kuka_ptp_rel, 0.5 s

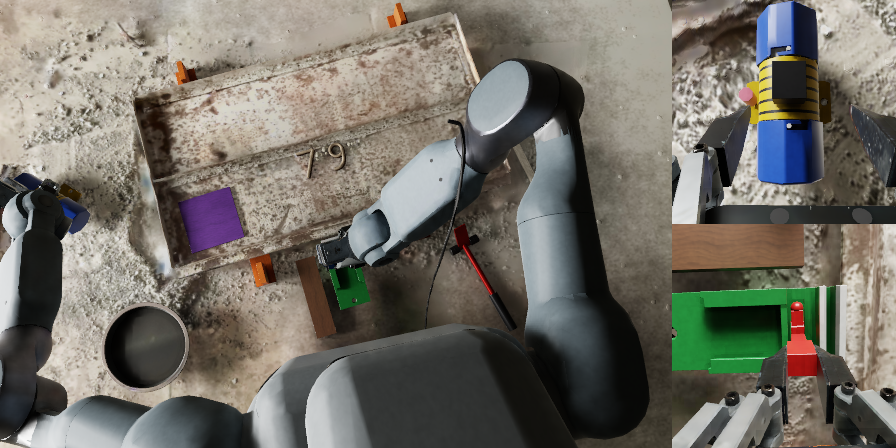R joints 23 82 -115 107 82 -28 19, 268 -4 133, 7 16 -98, 99 8 9, 18. L joints 30 -32 23 -56 -109 19 -36, 528 659 154, 37 39 -84, 73 -69 0, 66. Camera 140 43 1331, 16 -3 -99, -21 -98 0

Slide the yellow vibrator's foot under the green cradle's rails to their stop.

R: PTP_REL {A1 0.27, A2 -0.61, A3 0.59, A4 -2.29, A5 -2.21, A6 -0.24, A7 -3.11}
R: GRIP(0.0)
L: PTP_REL {A1 -4.39, A2 -7.21, A3 2.43, A4 15.32, A5 5.17, A6 1.67, A7 8.28}
L: GRIP(65.5)
